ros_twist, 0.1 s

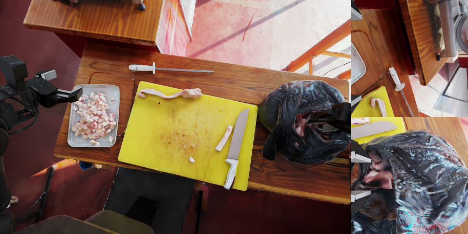R 457 -484 201, 0 0 -100, -17 -99 0, 46. L 351 333 199, 77 -21 -60, -25 -97 2, 107. Camera 240 -70 734, 18 6 -98, 31 -95 0

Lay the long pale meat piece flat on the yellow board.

right_twist: {linear: {x: -0.013, y: -0.017, z: -0.127}, angular: {x: 0.00, y: 0.01, z: -0.03}}
right_gripper: {position: 0.046}
left_twist: {linear: {x: 0.000, y: 0.000, z: 0.000}, angular: {x: 0.00, y: 0.00, z: 0.00}}
left_gripper: {position: 0.107}
